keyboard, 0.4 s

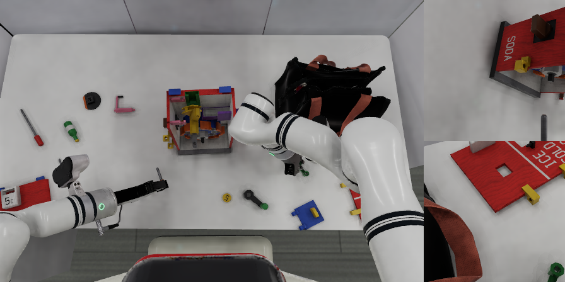R 230 823 152, 48 87 -11, -26 2 -96, 10. L -122 730 83, 65 70 30, 67 -71 21, 11. Camera 866, 0 97 25, 100 0 0

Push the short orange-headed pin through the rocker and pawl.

R> x10 L> d36 r22 w12 i13 e7 l4 x11
